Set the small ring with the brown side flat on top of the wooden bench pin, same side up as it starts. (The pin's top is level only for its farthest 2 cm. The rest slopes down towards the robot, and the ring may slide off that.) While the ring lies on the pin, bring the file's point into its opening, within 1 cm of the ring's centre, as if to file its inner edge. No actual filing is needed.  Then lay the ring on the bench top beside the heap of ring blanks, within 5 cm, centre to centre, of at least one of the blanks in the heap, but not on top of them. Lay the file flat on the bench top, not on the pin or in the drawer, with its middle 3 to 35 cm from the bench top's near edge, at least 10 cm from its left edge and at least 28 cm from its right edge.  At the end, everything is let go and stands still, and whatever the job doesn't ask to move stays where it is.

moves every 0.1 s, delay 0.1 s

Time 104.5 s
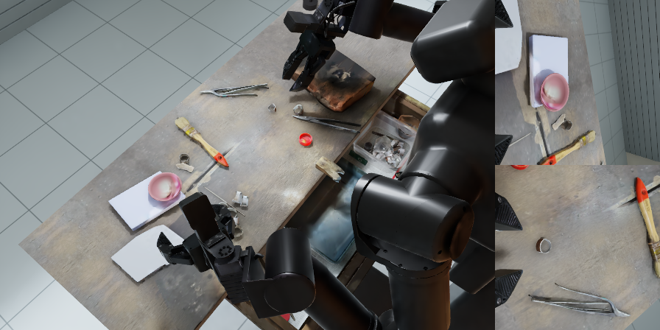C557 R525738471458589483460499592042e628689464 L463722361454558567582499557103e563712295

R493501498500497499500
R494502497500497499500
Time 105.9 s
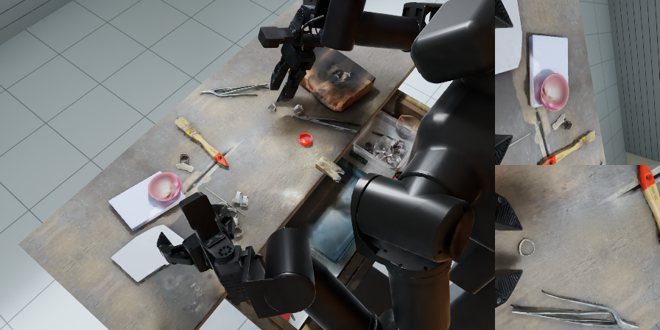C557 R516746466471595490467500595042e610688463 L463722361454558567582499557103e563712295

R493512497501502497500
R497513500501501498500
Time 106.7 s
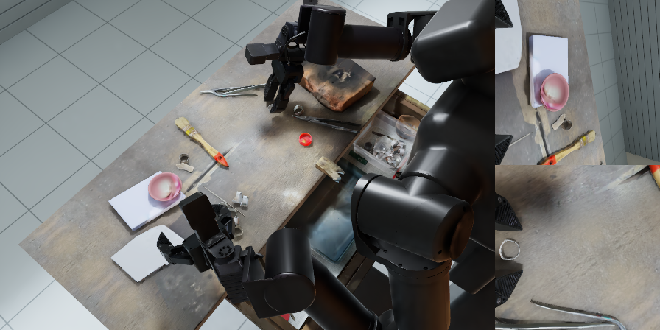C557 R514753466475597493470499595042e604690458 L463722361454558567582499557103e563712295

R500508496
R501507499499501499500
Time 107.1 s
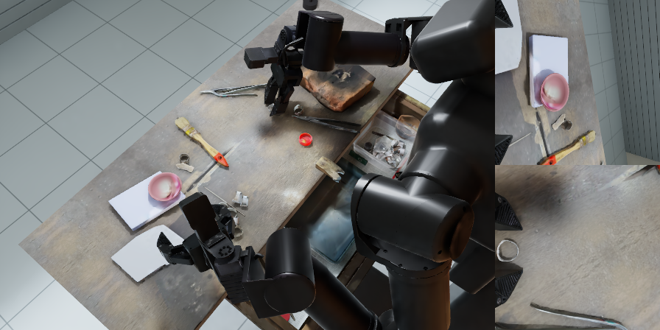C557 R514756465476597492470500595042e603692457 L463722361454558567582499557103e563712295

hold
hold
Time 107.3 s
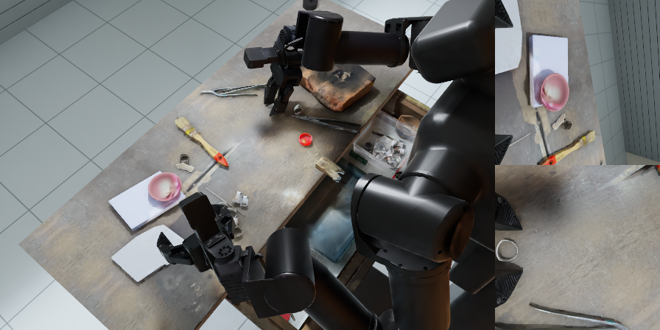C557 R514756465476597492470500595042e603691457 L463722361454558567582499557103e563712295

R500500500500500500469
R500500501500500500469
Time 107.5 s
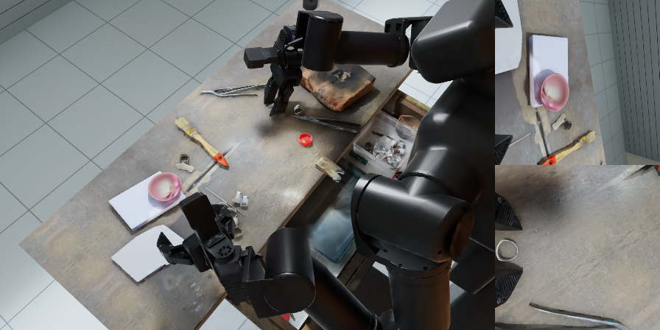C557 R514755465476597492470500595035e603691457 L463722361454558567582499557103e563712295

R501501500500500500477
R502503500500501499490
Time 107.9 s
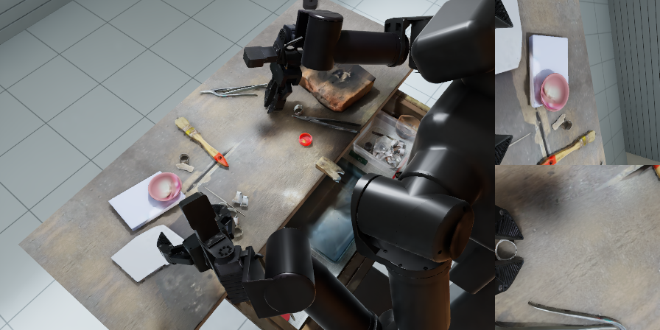C557 R513755465476597492470500595022e603691457 L463722361454558567582499557103e563712295

R505483495501498500490
R509464490501495499490
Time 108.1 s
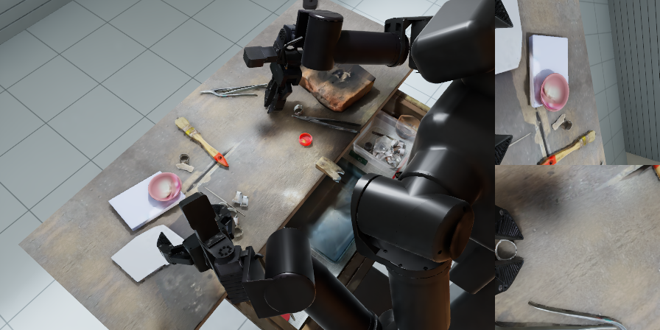C557 R515754464477597492470501595022e603690459 L463722361454558567582499557103e563712295

R509469482501490501490
R514487476501487501490
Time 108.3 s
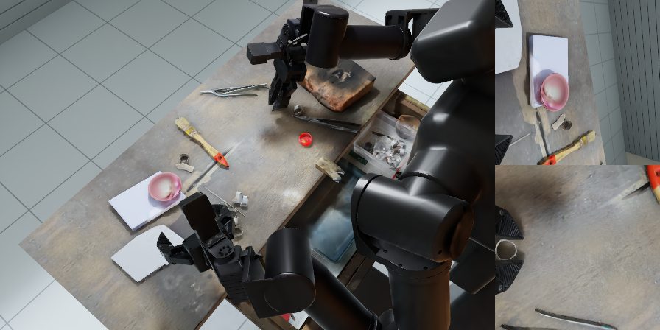C557 R516748462477597491466501594022e604688461 L463722361454558567582499557103e563712295

R517499474500488500490
R518500473500487500490
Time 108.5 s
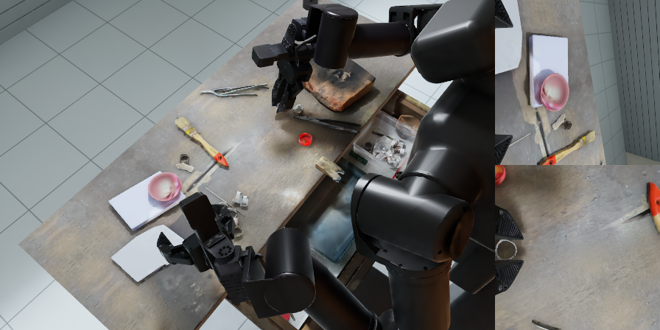C557 R520746455478597489456500590022e608687463 L463722361454558567582499557103e563712295

R519500471500486500490
R517501474500488500490e514505499
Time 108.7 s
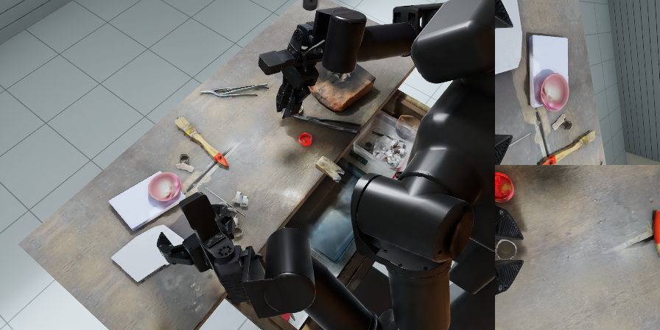C557 R524746450479597487447500585022e611688464 L463722361454558567582499557103e563712295

R518500473500488500490e513506498
R521501468499486499490
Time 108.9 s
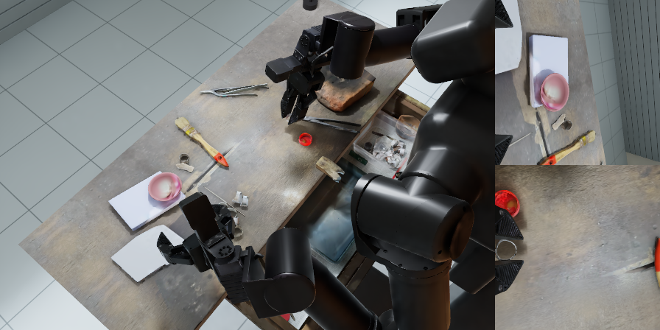C557 R527746445480597486440499580022e614688464 L463722361454558567582499557103e563712295

R518501473500488500490
R517500475500488500490
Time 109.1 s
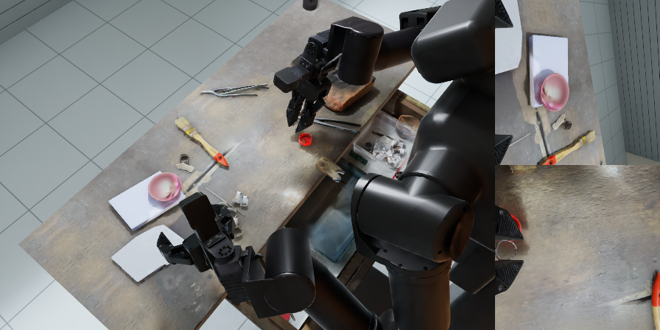C557 R531746439481597484433500575022e616689464 L463722361454558567582499557103e563712295

R519500471500486500490
R517500473500488500490
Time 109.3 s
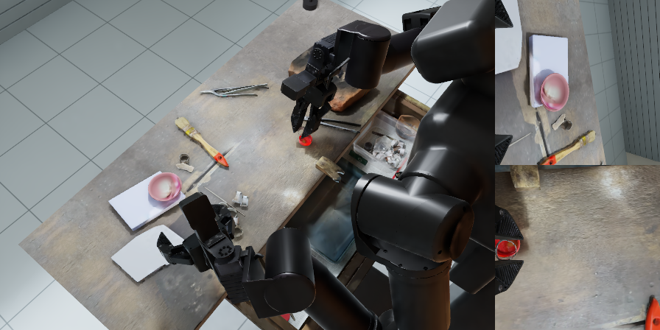C557 R533746435483597483428500570022e618688464 L463722361454558567582499557103e563712295

R518500473500488500490
R518499474500488500490
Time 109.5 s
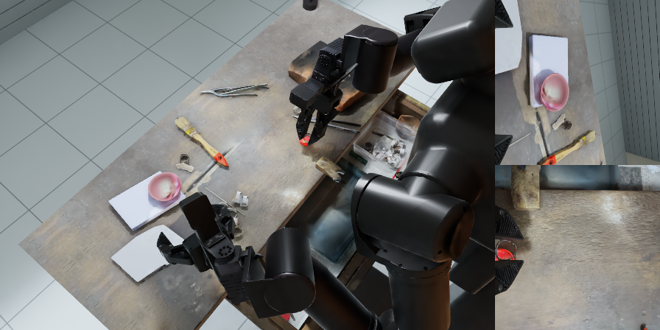C557 R538746429484597481421499562022e620688465 L463722361454558567582499557103e563712295

R516500476500489499490
R511500484500493500490
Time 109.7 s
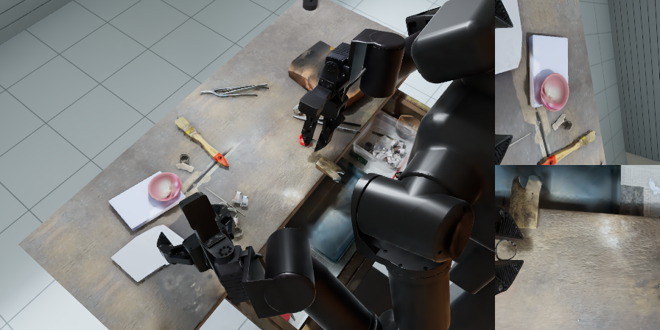C557 R540746425486597480418500557022e621688465 L463722361454558567582499557103e563712295

R507503489500495500490e505505497
R506506491500495500490
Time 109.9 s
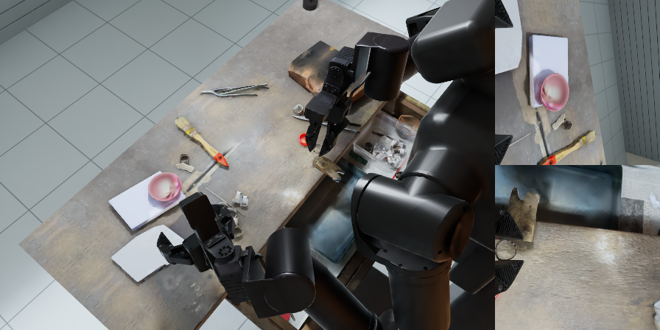C557 R542746422487597480415499552022e622689465 L463722361454558567582499557103e563712295

R507508489499496500490
R505506493500497500490
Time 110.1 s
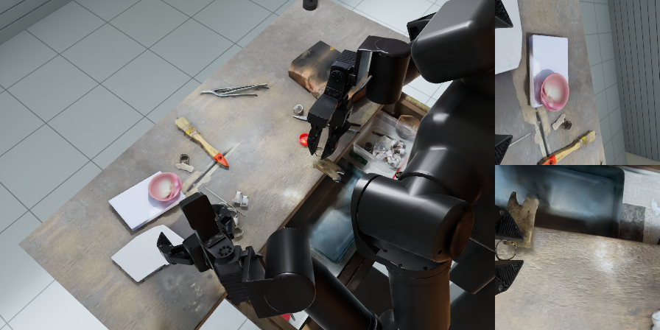C557 R543748420487597479413500550022e623690464 L463722361454558567582499557103e563712295

R505505494
R503504495500498500490
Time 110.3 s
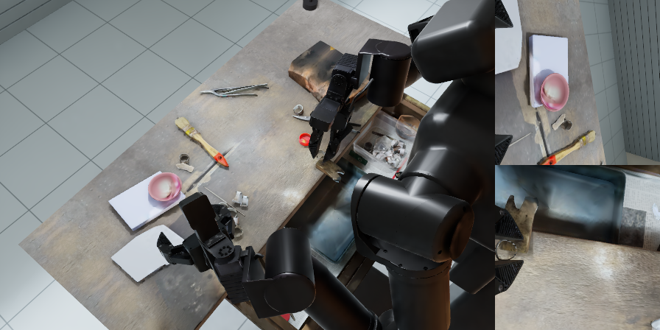C557 R544749419488597479413500549022e623690463 L463722361454558567582499557103e563712295

R503503495500497500490
R503503495
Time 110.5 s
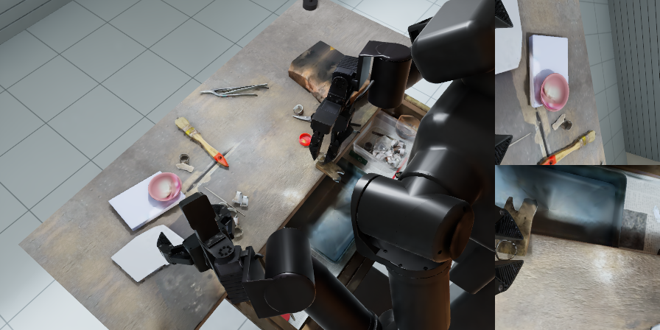C557 R545750418489597479412500547022e623690463 L463722361454558567582499557103e563712295

R503503495500498500490
R502502496
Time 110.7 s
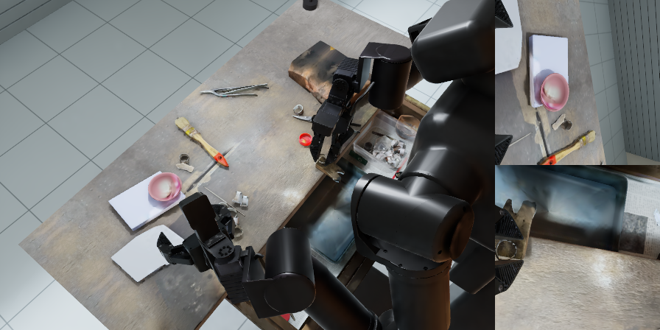C557 R546751417489597479411500546022e623690463 L463722361454558567582499557103e563712295

R501501497
R502501498
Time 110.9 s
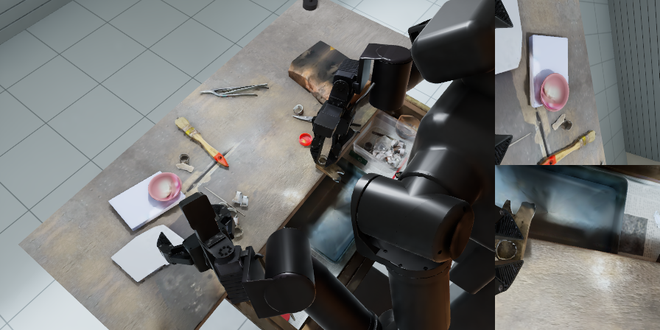C557 R545751417489597479411500546022e624690463 L463722361454558567582499557103e563712295

R502501498
R502501499
R502500499
R502500499
R502501499
R501501499
hold
L500500501e500500500
L499500503e499500500
L497500507501500501500e498500500
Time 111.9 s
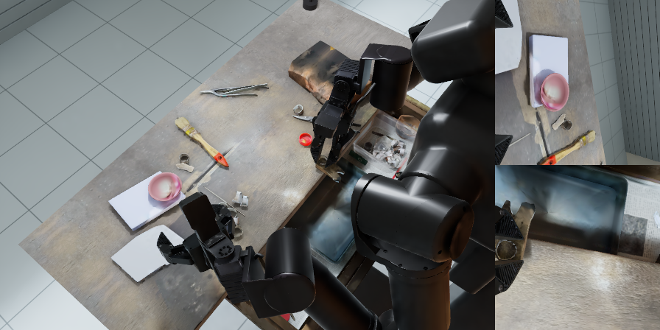C557 R546751417489597479411500546022e624691463 L463722361454558567582499557103e563712295

L496500511e497500500
L496501514502499501500e496500499
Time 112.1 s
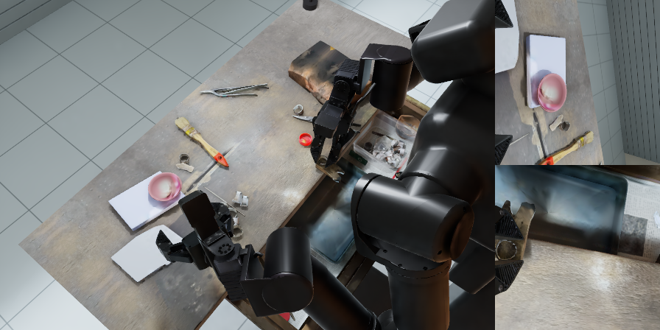C557 R546751417489597479411500546022e624691463 L462722363453557567582499557103e562712295

L496500518e495500499
L497501519502499501500e494500499
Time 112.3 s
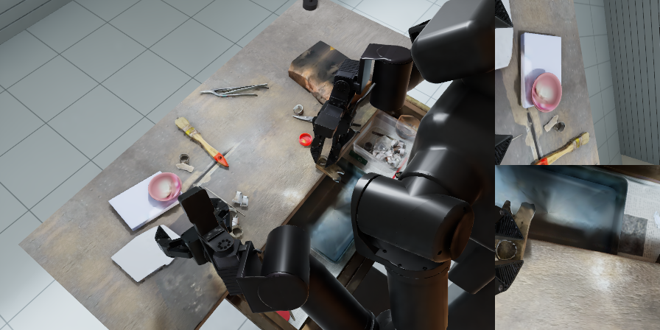C557 R546751417489597479411500546022e624691463 L461722366452556567581499559103e561712295

L496500522503499501500e494500499
L497501522503499501500e493500499
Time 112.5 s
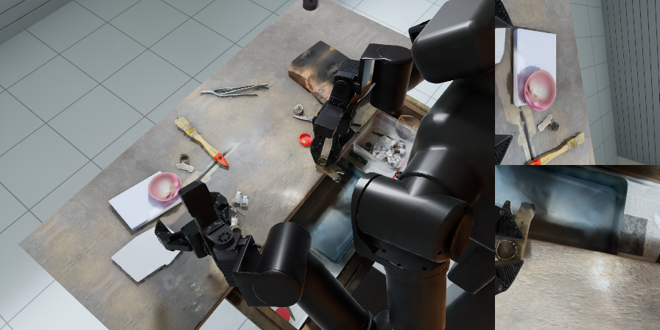C557 R546751417489597479411500546022e624691463 L460722370451554568580498560103e560712295

L498501524502499501500e492500500
L500503525502498500500e491500500
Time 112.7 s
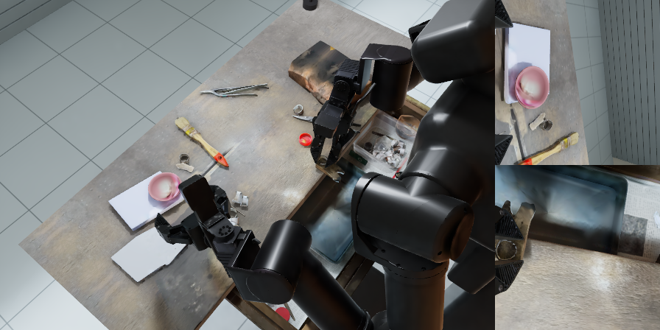C557 R546751417489597479411500546022e624691463 L459723375449553568579498561103e558712294

L501503526503498499500e490500499
L503504524502498499500e490500499
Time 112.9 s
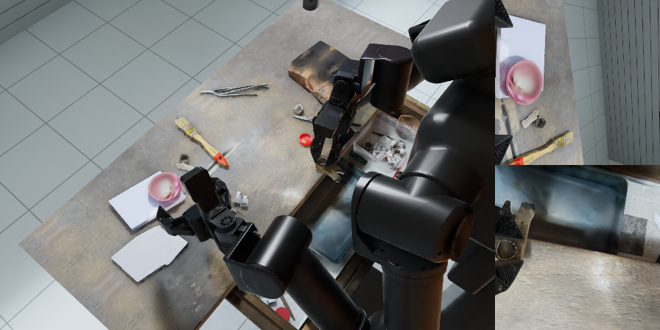C557 R546751417489597479411500546022e624691463 L459723380448552568578496562103e556712294

L504505523501497499500e490500499
L507506523501497498500e490500499
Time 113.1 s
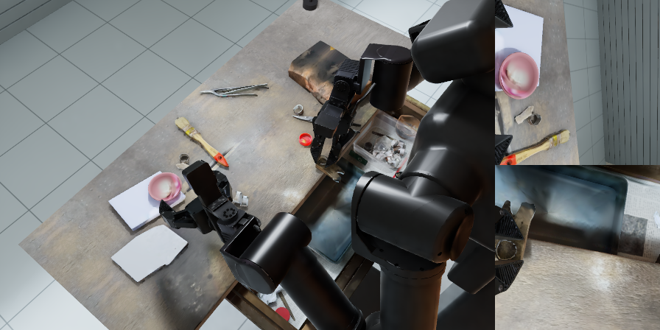C557 R546751417489597479411500546022e624691463 L460724383447552567577496564103e555712294

L509508521500497497500e489500499
L510509518499497497500e489499499
